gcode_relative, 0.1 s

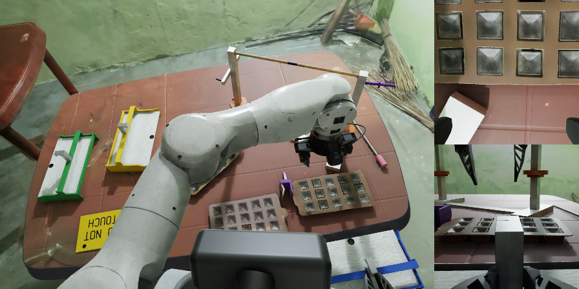R 162 -246 42, 97 24 -3, 24 -97 0, 14. L 443 -156 99, 1 -5 -100, -18 98 -5, 74. Camera -4 -11 851, 54 17 -82, 9 -99 -14

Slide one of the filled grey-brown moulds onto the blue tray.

T1 G91 G1 X0.0 Y0.0 Z0.0 A0.0 B0.0 C0.0 S0.4
T2 G91 G1 X-0.1 Y-0.5 Z-5.9 A0.0 B0.0 C0.0 S82.2
